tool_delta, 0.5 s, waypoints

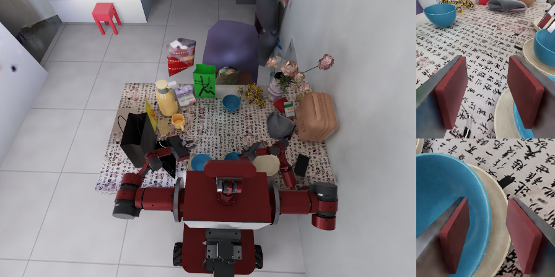R 197 1292 549, -51 81 28, 67 17 73, 31. L -117 1211 584, 78 44 45, 51 -1 -86, 33. Camera 1375, -1 89 46, 100 2 0

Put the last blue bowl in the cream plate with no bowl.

R565520461500500500502 L497503502499499499501
